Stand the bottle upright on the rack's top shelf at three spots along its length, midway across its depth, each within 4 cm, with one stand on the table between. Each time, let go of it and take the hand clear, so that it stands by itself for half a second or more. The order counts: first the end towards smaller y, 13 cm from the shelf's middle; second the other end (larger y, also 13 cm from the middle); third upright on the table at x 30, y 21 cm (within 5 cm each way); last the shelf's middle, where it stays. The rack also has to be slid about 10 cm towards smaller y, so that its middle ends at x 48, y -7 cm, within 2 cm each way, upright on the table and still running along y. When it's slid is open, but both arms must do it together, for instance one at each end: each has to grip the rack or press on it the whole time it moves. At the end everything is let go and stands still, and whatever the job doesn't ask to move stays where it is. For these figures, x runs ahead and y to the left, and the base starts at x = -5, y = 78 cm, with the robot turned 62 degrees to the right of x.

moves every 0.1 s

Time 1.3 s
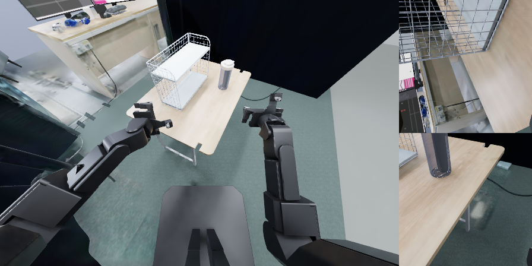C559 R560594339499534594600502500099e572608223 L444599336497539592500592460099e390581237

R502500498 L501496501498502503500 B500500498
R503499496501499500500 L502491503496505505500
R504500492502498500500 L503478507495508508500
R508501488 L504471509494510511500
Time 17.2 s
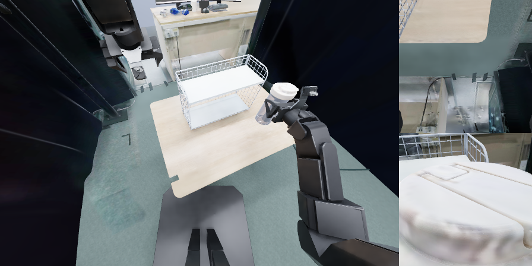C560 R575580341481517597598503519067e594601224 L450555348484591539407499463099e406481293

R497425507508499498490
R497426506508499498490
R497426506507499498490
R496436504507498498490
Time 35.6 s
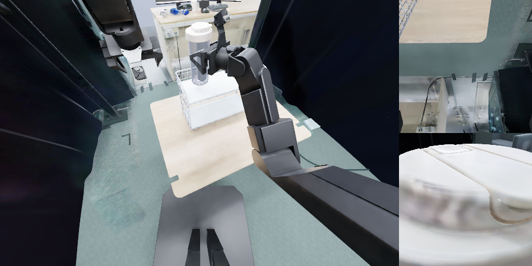C560 R496551364425514564565500576067e569590282 L450555348484591539407499463099e406481293

R501489497502500502490
R501491497
R501491497
R501491497
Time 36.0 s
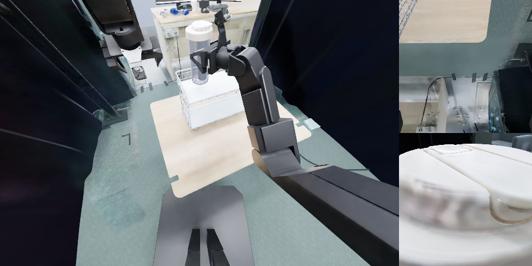C560 R496550364425513564565500576067e569590282 L450555348484591539407499463099e406481293

R501492498
R500495499
R500497499
hold
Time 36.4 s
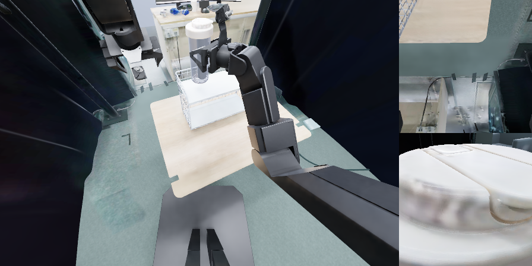C560 R496548363425512565565500576067e568590282 L450555348484591539407499463099e406481293

hold
hold
hold
R505500488500498500490
R509500476500496500490
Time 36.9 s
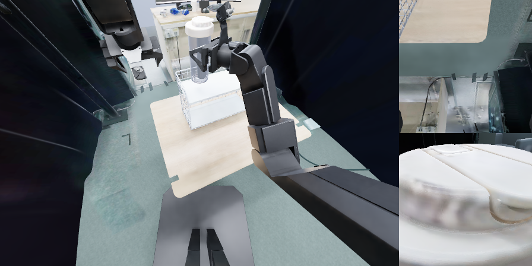C560 R496546360423511562563501578067e569591281 L450555348484591539407499463099e406481293

R514502468501496500490
R518510466500497499490
R520510465500497498490
R514506476
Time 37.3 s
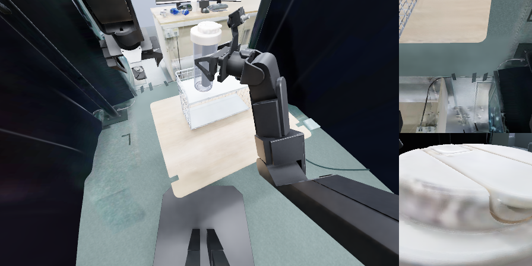C560 R501546347419510557558501582067e574595273 L450555348484591539407499463099e406481293

R512507476501498499490
R512511471499496499490
R515515464499495498490
R512513476499498498490
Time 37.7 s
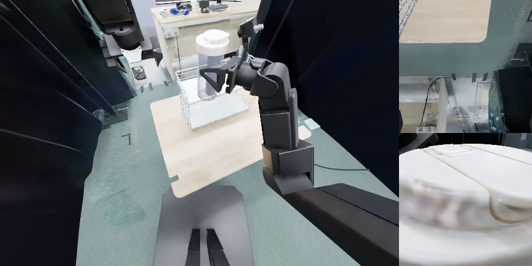C560 R504547337415509552552501585067e578597267 L450555348484591539407499463099e406481293

R505517479500500498490
R499525475
R497534470498499498490
R497527478498499498490
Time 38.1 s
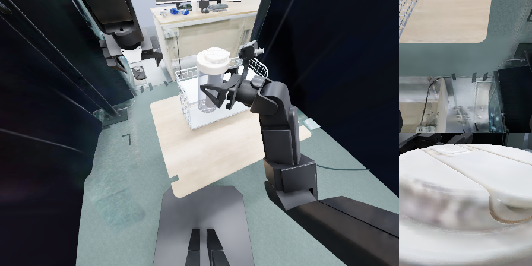C560 R504554327415508552552502585067e579602256 L450555348484591539407499463099e406481293

R495526484
R491531484
R487543478497499498490
R490535483496499498490
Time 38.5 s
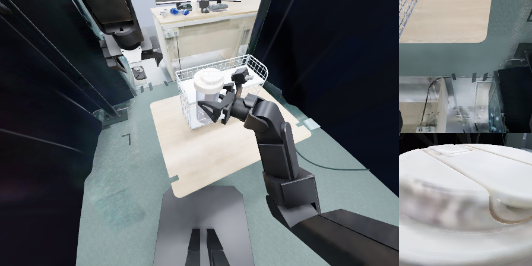C560 R502564321416509553553500585067e579605246 L450555348484591539407499463099e406481293

R491532487497498499490
R491534490
R491549489496499498490
R493544491494500498490
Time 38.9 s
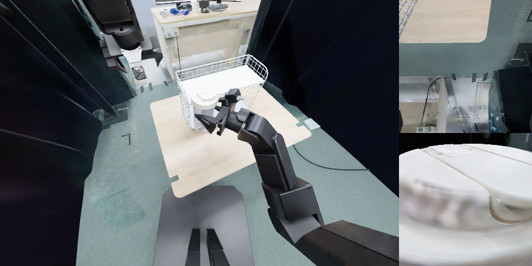C560 R499574318415508552552498585067e579606238 L450555348484591539407499463099e406481293

R495541494495499498490
R495541496
R496551496495500498490
R498547495494500498490
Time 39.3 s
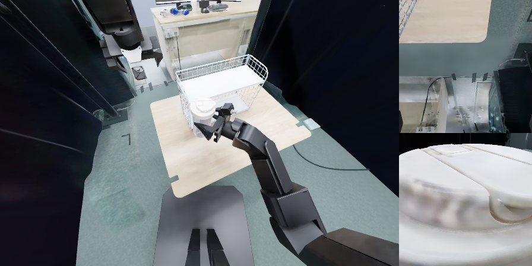C560 R498585317415507553553498585067e579607232 L450555348484591539407499463099e406481293

R498545494495499498490
R498546496497499497490
R499552496495499497490
R499552494494499497490
